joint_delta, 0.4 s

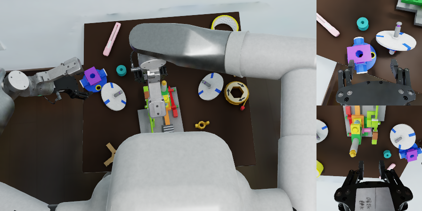R joints 88 9 -108 -81 -11 -23 67, 398 33 240, 6 1 -100, -15 99 0, 29. L joints -37 52 69 -64 -31 -4 -44, 443 250 100, 29 -62 -72, -93 -37 -5, 68. Camera 10 23 1291, 28 -1 -96, -3 -100 0

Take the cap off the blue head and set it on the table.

R594568453410545500481501 L464444506565502587495501
